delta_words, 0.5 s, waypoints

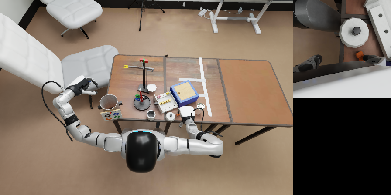R 228 1032 409, -28 96 2, 0 -2 100, 82, tips -20 86 175, -20 184 178, -20 111 95, -39 113 88, -57 125 83. L -291 803 503, 77 64 2, 1 -4 100, 27, tips 5 115 170, 5 154 172, 13 112 98, 34 115 95, 53 125 92. Camera 1067, 0 87 49, 100 0 0

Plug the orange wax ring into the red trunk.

R right 2 up 11 near 1 tipaway 0 open 6t500500500i500500500l500500500 L right 0 tipaway 0 open 3t500500500
